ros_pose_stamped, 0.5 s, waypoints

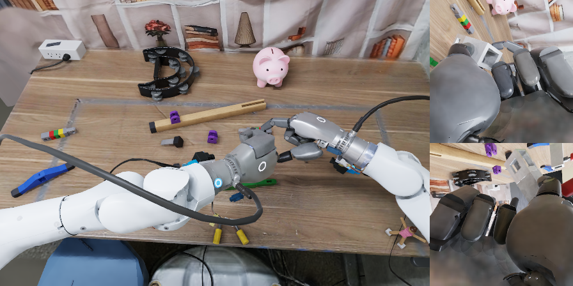R 483 -118 186, -4 74 -67, -88 -35 -33, 43, tips -41 -139 235, -39 -192 235, -9 -140 134, 11 -142 126, 27 -153 114. L 465 -79 200, 80 6 -60, 27 -93 26, 30, tips -40 149 227, -40 189 228, -13 148 138, 9 151 137, 24 157 119. Camera 111 -3 786, 53 2 -85, 3 -100 0
right_pose: {position: {x: 0.4833, y: -0.1185, z: 0.1861}, orientation: {x: -0.790, y: 0.458, z: 0.224, w: 0.342}}
right_gripper: {position: 0.0435}
right_thumb: {thumb_x: -0.0407, thumb_y: -0.1386, thumb_z: 0.2350}
right_index: {index_x: -0.0393, index_y: -0.1922, index_z: 0.2354}
right_middle: {middle_x: -0.0086, middle_y: -0.1399, middle_z: 0.1340}
right_ring: {ring_x: 0.0111, ring_y: -0.1421, ring_z: 0.1262}
right_little: {little_x: 0.0272, little_y: -0.1527, little_z: 0.1138}
left_pose: {position: {x: 0.4651, y: -0.0790, z: 0.1999}, orientation: {x: 0.877, y: 0.182, z: 0.442, w: 0.057}}
left_gripper: {position: 0.0305}
left_thumb: {thumb_x: -0.0400, thumb_y: 0.1492, thumb_z: 0.2275}
left_index: {index_x: -0.0402, index_y: 0.1889, index_z: 0.2283}
left_middle: {middle_x: -0.0130, middle_y: 0.1484, middle_z: 0.1383}
left_ring: {ring_x: 0.0090, ring_y: 0.1508, ring_z: 0.1373}
left_little: {little_x: 0.0240, little_y: 0.1573, little_z: 0.1194}

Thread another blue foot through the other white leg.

right_pose: {position: {x: 0.4848, y: -0.1024, z: 0.1738}, orientation: {x: -0.789, y: 0.455, z: 0.222, w: 0.347}}
right_gripper: {position: 0.0469}
right_thumb: {thumb_x: -0.0403, thumb_y: -0.1394, thumb_z: 0.2349}
right_little: {little_x: 0.0271, little_y: -0.1528, little_z: 0.1138}
left_pose: {position: {x: 0.4653, y: -0.0792, z: 0.2000}, orientation: {x: 0.877, y: 0.181, z: 0.441, w: 0.057}}
left_gripper: {position: 0.0000}
left_thumb: {thumb_x: -0.0401, thumb_y: 0.1491, thumb_z: 0.2275}
